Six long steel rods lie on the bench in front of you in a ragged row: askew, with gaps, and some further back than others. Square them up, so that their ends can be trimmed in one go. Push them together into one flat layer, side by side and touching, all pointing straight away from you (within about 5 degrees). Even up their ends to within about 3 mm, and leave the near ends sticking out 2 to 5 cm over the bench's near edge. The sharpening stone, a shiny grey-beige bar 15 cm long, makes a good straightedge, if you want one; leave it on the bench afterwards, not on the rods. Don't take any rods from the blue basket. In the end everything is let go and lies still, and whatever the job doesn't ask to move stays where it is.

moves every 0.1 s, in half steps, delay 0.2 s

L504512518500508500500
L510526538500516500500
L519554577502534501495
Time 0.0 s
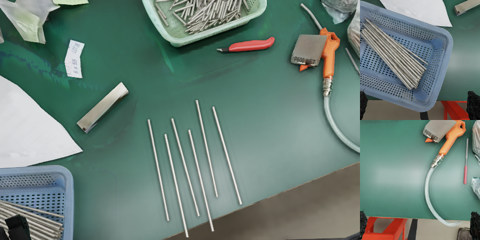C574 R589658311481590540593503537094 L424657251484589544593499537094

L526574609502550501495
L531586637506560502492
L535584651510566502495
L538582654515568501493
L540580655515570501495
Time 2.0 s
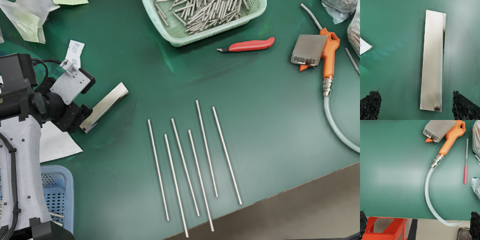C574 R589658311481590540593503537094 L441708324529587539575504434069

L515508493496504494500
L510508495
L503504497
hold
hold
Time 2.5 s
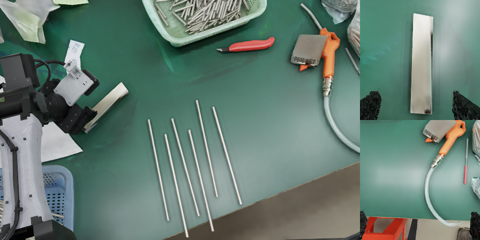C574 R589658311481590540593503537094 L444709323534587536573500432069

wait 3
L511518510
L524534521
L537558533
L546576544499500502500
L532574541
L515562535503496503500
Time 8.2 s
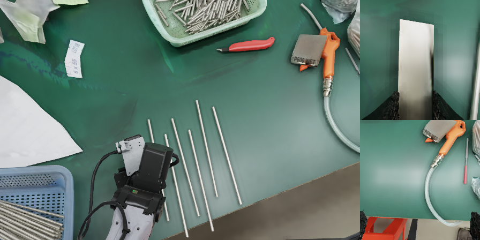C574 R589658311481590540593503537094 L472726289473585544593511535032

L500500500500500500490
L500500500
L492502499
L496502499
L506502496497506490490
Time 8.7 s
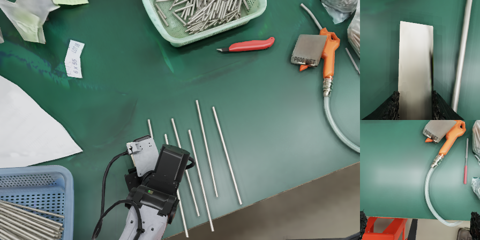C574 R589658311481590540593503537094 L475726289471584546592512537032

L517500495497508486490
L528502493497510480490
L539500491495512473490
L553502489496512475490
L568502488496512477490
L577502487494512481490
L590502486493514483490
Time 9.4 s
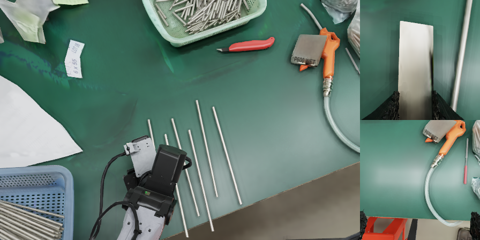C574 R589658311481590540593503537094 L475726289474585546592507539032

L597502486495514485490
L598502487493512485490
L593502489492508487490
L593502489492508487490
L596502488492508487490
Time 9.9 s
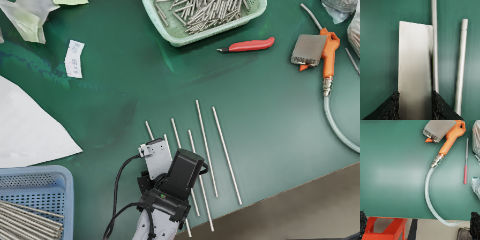C574 R589658311481590540593503537094 L485726288476585548593505537032

L598502487492510487490
L581502487492510487490
L564502487493510485490
L541488485491510484490
L524474481490510486490
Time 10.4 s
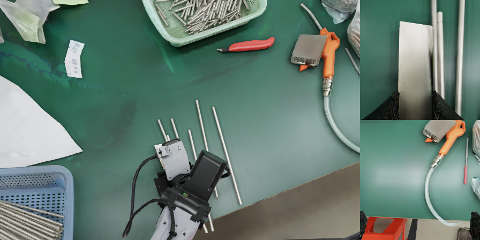C574 R589658311481590540593503537094 L493726288476584548593505537032

L516452478490510486490
L509428476492512487490
L526400486494510487490
L543376505499508491490
L567384533505504493490
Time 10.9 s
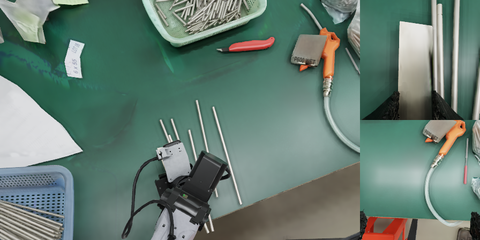C574 R589658311481590540593503537094 L494724284481588543594503535032

L584406545509502493490
L584448539506500496490
L558484521
L554488522
L561472531503496499490
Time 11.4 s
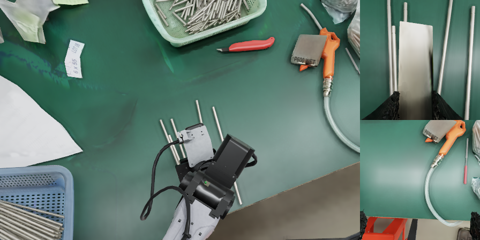C574 R589658311481590540593503537094 L509713292487588545595498532032

L577458545508496495490
L566458536510496495490
L562464533507496498490
L562472533504496499490
L570474540504496499490
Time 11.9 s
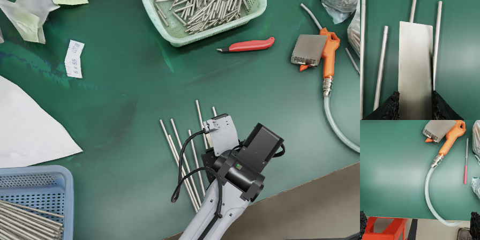C574 R589658311481590540593503537094 L522714297489589545594496532032

L555472530506496500490
L538486518505496504490
L522494510502496507490
L517500512503496510490
L516498514503496510490
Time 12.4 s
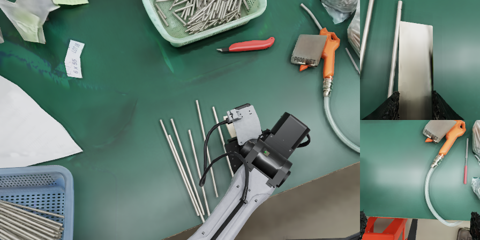C574 R589658311481590540593503537094 L534717303490589544594494533032

L507486509505498508490
L502478507507498509490
L495474507507498509490
L495478509509498510490
L497482509509498510490
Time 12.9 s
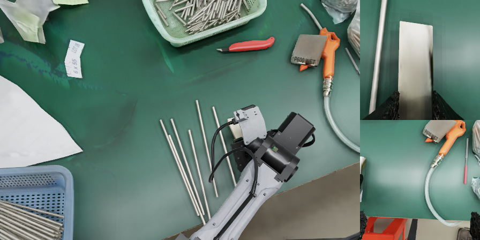C574 R589658311481590540593503537094 L537723304488590542594497534032

L497484509509498510490
L497486509507498509490
L497486509508498507490
L497486509506498506490
L497484509506498506490
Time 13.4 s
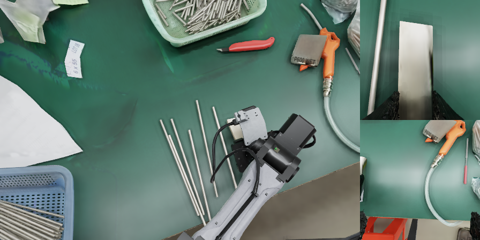C574 R589658311481590540593503537094 L537724304485589542594499534032

L497484509506498506490
L497484509506498506490
L497484509507500505490
L495484507505500504490
L496484505505500504490
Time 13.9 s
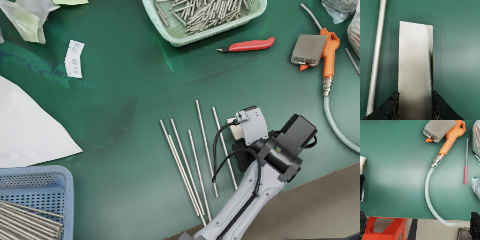C574 R589658311481590540593503537094 L537724304484589543594500534032

L496484505
L499486504
L499490502
L500492500
L500492500
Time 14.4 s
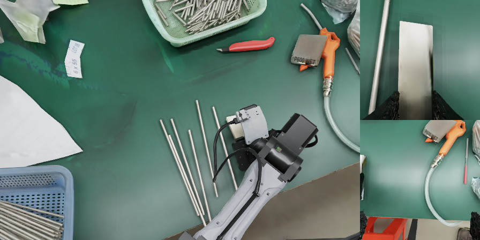C574 R589658311481590540593503537094 L536723305483588545594501535032

L503492499
L503492499
L503492499
L502494501
L502494501
L502494501
L502494501
L502494501
L502494501
L496502499504498499490
L491510497508496503490
L477518492508494503490
L473514492511492500490
L459516489508492496490
L450520484503494497490
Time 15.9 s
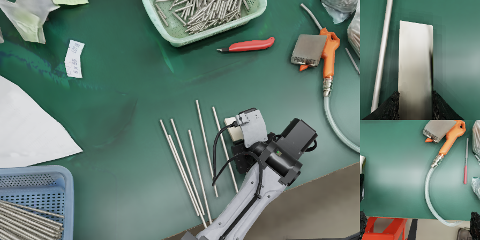C574 R589658311481590540593503537094 L535726304480586547594502535032

L441520481
L433522480
L424522481497496501490
L416522478495494502490
L414522479494494504490
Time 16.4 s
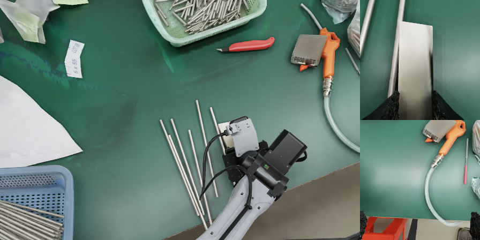C574 R589658311481590540593503537094 L529726300483584551594498535032

L414522479492494504490
L413520477492496504490
L411520474492496504490
L410520474492496504490
L412522472492496504490
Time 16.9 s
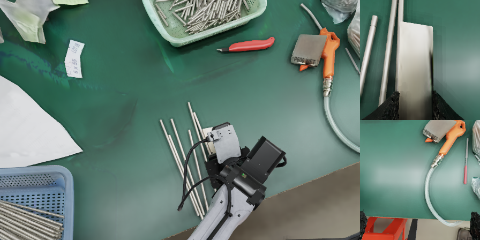C574 R589658311481590540593503537094 L519726297482584552594498535032

L418520475493496502490
L420520473493496502490
L438520478493496502490
L453520483493496502490
L479512493492496504490
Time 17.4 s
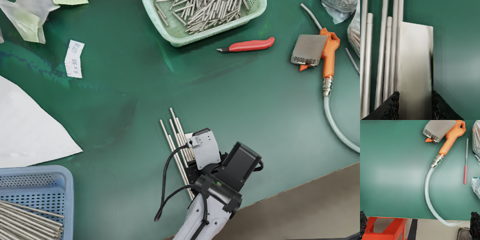C574 R589658311481590540593503537094 L509726294483584552594498535032

L499506497490496503490
L515490505492498504490
L532478512493500502490
L521464512493510502490
L509454505492520504490
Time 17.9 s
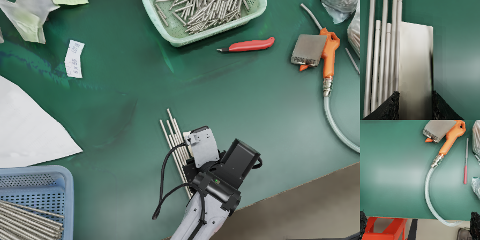C574 R589658311481590540593503537094 L510721297482584552594498535032

L484470509492534505490
L474476518492546504490
L462476535496554499490
L451476546501556496490
L455480554504560495490
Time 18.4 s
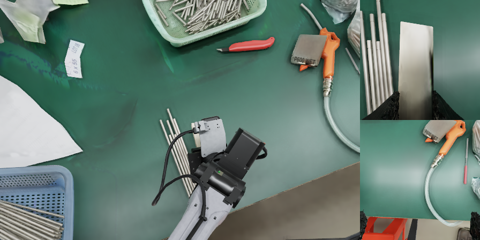C574 R589658311481590540593503537094 L510716299487586549599505516032

L467484556506564494490
L478484556508568490490
L480482556510568489490
L479482558510568489490
L479482563510568489490
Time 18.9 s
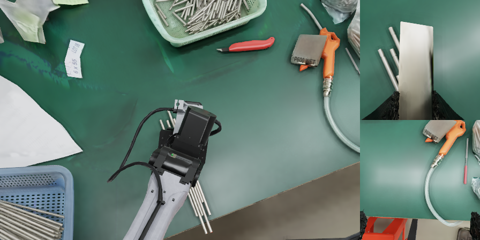C574 R589658311481590540593503537094 L497716307501588548598507484031

L481480570511570487490
L482492568509570488490
L478512554501570492490
L477524541496570492490
L476524536495570492490
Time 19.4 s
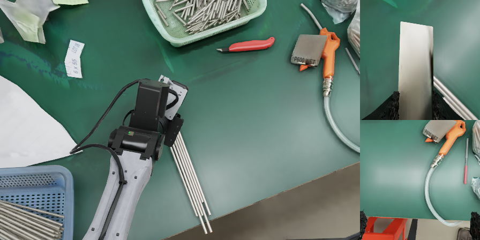C574 R589658311481590540593503537094 L488710320518585550587510452031

L477520534495572490490
L479522529495570490490
L485530518493568489490
L499536497490554488490
L509546486491546488490
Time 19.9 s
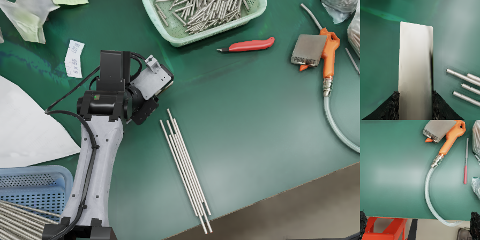C574 R589658311481590540593503537094 L479710332530586541564514424031

L514552479496538488490
L515548488500534487490
L511546498503528486490
L509548499501522485490
L508550501499518485490
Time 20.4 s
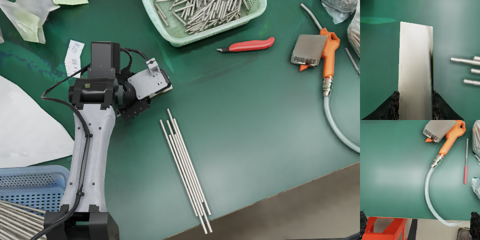C574 R589658311481590540593503537094 L478714331535587535545517412031

L508550501501516485490
L509548503502516484490
L509548503504516484490
L509544505502512482490
L509540503500508481490
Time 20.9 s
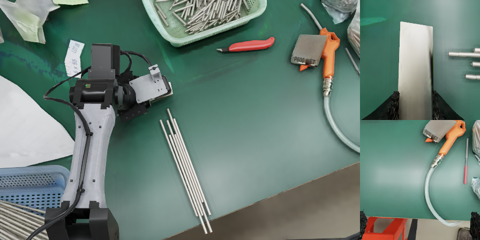C574 R589658311481590540593503537094 L478717331536587533537519409031

L511536504499506480490
L509534503499504480490
L510534502499504480490
L510534502498504482490
L510530502497504484490
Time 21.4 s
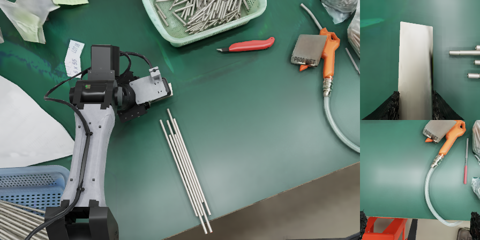C574 R589658311481590540593503537094 L478718331537587533535520409031

L513518500498504487490
L515504499500504489490
L513490500501502492490
L508488501
L504490499
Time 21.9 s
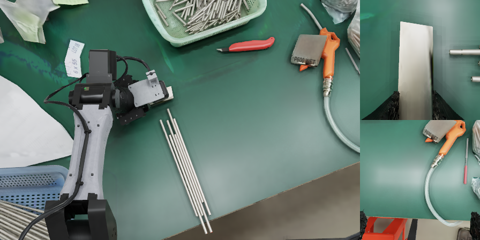C574 R589658311481590540593503537094 L479723331543585531535516408031

L502492501
L500492500
L500494500
L500494500
L500494500
L500494500
L500494500
L500494500
L499494502
L500494500
L502500494501502498490
L502508488
L506514479499504497490
L510512474498506495490
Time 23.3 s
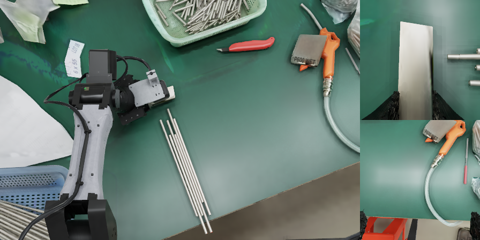C574 R589658311481590540593503537094 L479724331544584531535515408031

L513504464497506497490
L515506452493504495490
L519508441489504494490
L519510437487502495490
L521510435485502495490
